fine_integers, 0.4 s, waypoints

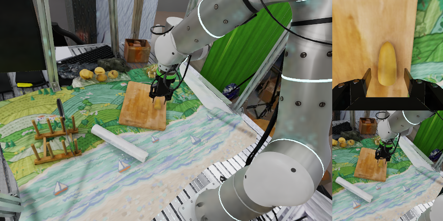R 574 -110 48, -2 -1 -100, -58 -81 3, 58. Camera 33 411 730, 48 -53 -70, -55 -80 23
57374,-10974,4787,29719,-9522,-281,5821

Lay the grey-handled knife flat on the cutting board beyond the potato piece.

58418,-6717,11873,29220,-6934,-519,5012
